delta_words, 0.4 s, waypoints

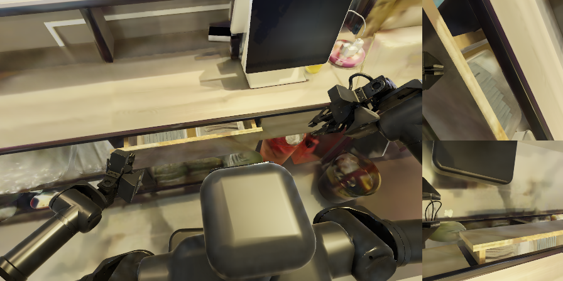R 342 626 407, -53 85 1, -12 -9 99, 24. L -317 815 390, 7 52 85, 93 28 -25, 0. Camera 745, 0 87 50, 100 0 0

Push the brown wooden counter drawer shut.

R right 0 tipaway 0 open 1 L left 3 up 3 away 18 tipaway 0
